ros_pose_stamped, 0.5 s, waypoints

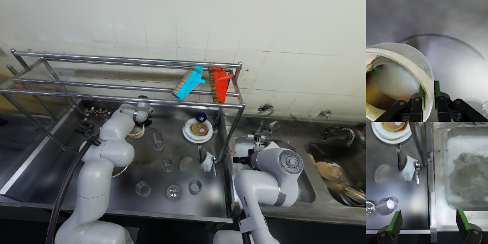R 348 -351 398, 48 1 -88, 1 -100 0, 88. L 747 317 120, 6 18 -98, 31 -94 -16, 17. Camera -40 -49 1096, 67 3 -74, 6 -100 2
right_pose: {position: {x: 0.3482, y: -0.3514, z: 0.3978}, orientation: {x: -0.969, y: -0.003, z: -0.247, w: 0.003}}
right_gripper: {position: 0.0875}
left_pose: {position: {x: 0.7472, y: 0.3171, z: 0.1204}, orientation: {x: -0.984, y: -0.152, z: -0.042, w: 0.087}}
left_gripper: {position: 0.0170}

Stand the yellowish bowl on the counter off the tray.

right_gripper: {position: 0.0876}
left_pose: {position: {x: 0.7555, y: 0.3171, z: 0.1111}, orientation: {x: -0.984, y: -0.151, z: -0.040, w: 0.087}}
left_gripper: {position: 0.0000}
